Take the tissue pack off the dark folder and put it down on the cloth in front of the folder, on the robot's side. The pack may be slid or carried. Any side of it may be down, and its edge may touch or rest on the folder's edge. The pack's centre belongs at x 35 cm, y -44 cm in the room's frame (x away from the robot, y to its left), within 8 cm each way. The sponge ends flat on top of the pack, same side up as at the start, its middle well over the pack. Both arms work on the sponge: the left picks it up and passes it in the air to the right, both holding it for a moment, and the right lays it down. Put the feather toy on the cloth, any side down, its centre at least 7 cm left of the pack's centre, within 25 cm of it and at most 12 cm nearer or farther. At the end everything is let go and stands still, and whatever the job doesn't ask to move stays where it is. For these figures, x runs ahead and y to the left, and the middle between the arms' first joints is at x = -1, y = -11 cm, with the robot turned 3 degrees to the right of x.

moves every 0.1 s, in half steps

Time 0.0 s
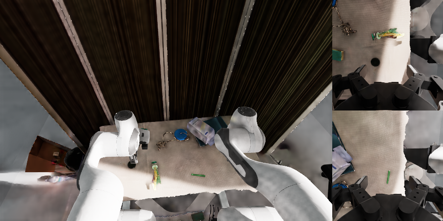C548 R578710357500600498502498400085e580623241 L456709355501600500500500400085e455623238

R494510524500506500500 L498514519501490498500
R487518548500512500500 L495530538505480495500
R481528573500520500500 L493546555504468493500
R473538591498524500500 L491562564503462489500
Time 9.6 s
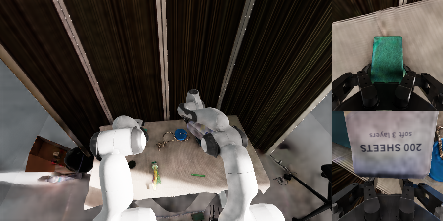C548 R544778465500600502424501435046e566674354 L446782434507593537598500480056e449645337

R576490414496516501500 L500500498498500500460
R579484401496520501500 L499504496498498500460
R565482404494518501500 L499506496498498499460
R561482397494520501500 L499482496498498499460
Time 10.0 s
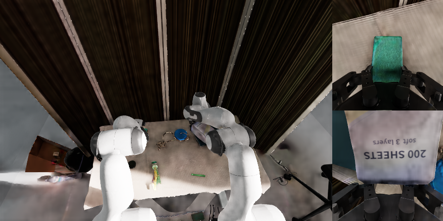C548 R555778458501600502420502441046e570664351 L446781434507593537598501480050e450645337

R558484393495520503500 L499460496498498499460
R550486401497518503500 L501452496
R548488400497518503500 L515426492
R548488400496520501500 L528408487
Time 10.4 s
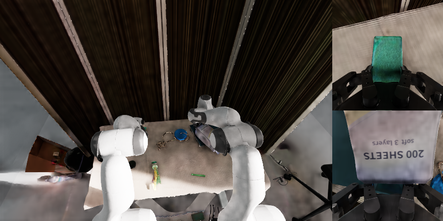C548 R563777450501600502416501447046e573656347 L444776435506592538598501482050e452642334

R547488398496520501500 L536398479
R551488389497522503500 L547404472498514499490
R554488382497522503500 L555414464496524499490
R546490392497520503500 L546438462496526501490
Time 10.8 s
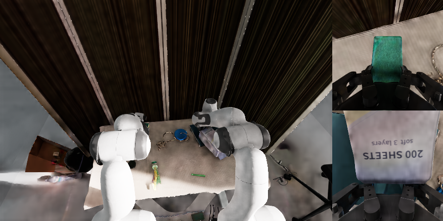C548 R571777441501600501411501454046e575649342 L451763435509592538597500478050e455635327

R546490386497520503500 L546452460496534501490
R546490384497522503500 L552460461497542503490
R536490394499520502500 L547470464496540501490
R537488388499520502500 L555472464498542500490
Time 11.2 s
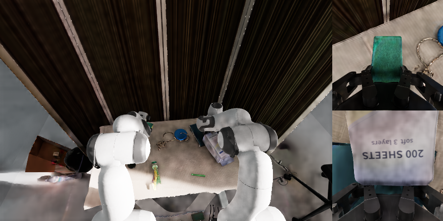C548 R578777431501600501408501461046e577643338 L458759431514592535593500463050e456631322

R538488384499520502500 L560472461498546500490
R529488392497518503500 L553476464498542500490
R532488385497520503500 L559476463498544500490
R533488381499522502500 L565476462499546502490
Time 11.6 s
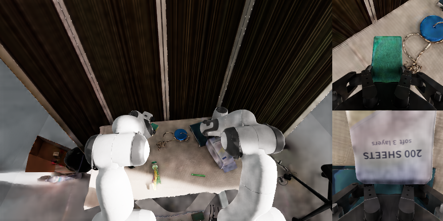C548 R584777421501600501405501468046e578638333 L467757428520593532585500447050e456629320

R527488392499520502500 L557478463500540502490
R524488389499520502500 L567478461500544502490
R522486390499520502500 L572478458500550500490
R514488406499516502500 L555480464498540500490
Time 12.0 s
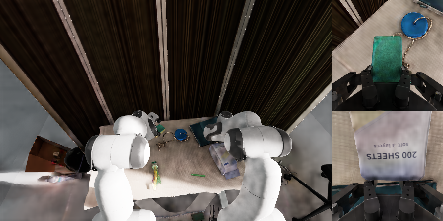C548 R589777411501600501403501476046e579634328 L478756424526593527573500431050e456628318

R503466437499512502500 L559478463500542500490
R492442467499508502500 L564476460500546500490
R488444478499506502500 L551480465500540500490
R483428473497502505500 L551480465500540502490
